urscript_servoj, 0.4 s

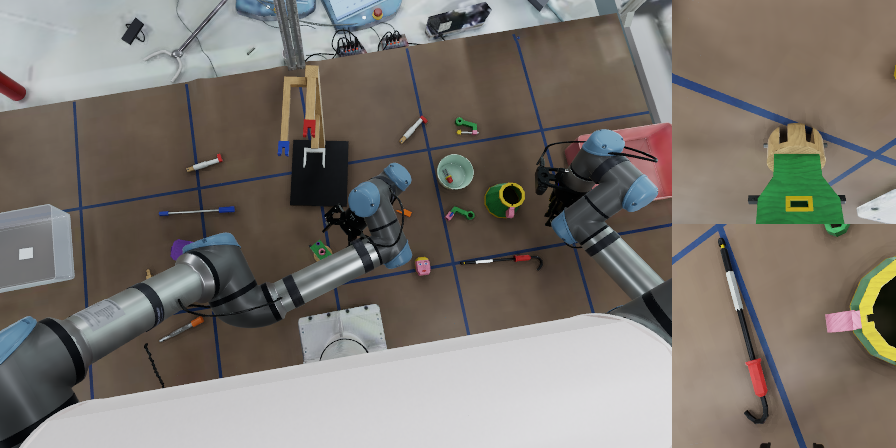R joints 66 -108 114 -104 143 -55, 273 -665 150, -40 8 -91, 83 -40 -40, 31. L joints -22 -173 -47 -47 -111 2, 326 -25 115, -35 62 -70, -87 -49 1, 83. Camera 155 -8 1347, 18 -3 -98, -18 -98 -1
servoj([1.1530, -1.8893, 1.9936, -1.8115, 2.4901, -0.9625]) # right
rq_move(166) # right
servoj([-0.3895, -3.0111, -0.8158, -0.8263, -1.9329, 0.0397]) # left
rq_move(15) # left

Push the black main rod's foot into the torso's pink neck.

servoj([0.9268, -1.8872, 1.9188, -1.6897, 2.5053, -1.0861]) # right
rq_move(164) # right
servoj([-0.3895, -3.0102, -0.8159, -0.8266, -1.9329, 0.0394]) # left
